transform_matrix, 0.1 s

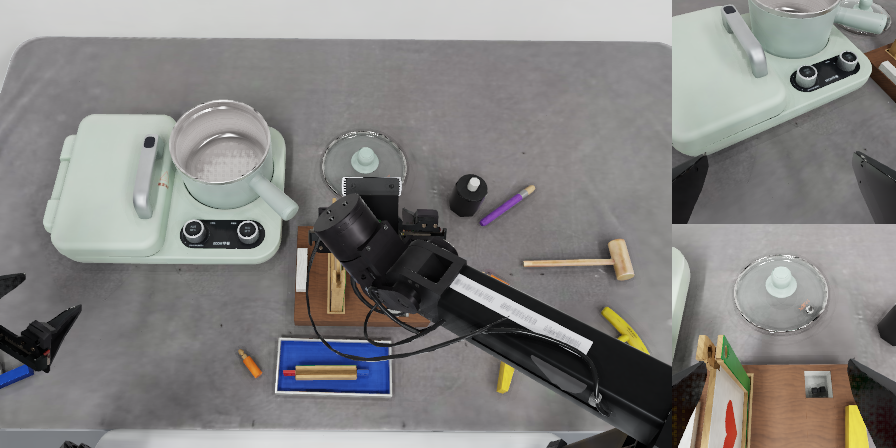R 346 -54 183, 74 0 -67, 0 -100 0, 84. L 214 356 206, 70 -40 -59, -46 -89 5, 85. Camera 8 12 849, 44 -2 -90, 1 -100 3
right matrix: 0.670 0.002 0.742 0.346 -0.002 -1.000 0.005 -0.054 0.742 -0.005 -0.670 0.183; gripper: 0.084
left matrix: 0.543 -0.460 0.703 0.214 -0.239 -0.887 -0.396 0.356 0.805 0.047 -0.591 0.206; gripper: 0.085

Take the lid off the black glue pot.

right matrix: 0.669 0.019 0.743 0.358 0.015 -1.000 0.012 -0.084 0.743 0.003 -0.669 0.199; gripper: 0.085
left matrix: 0.550 -0.546 0.632 0.207 -0.310 -0.836 -0.454 0.328 0.776 0.054 -0.629 0.191
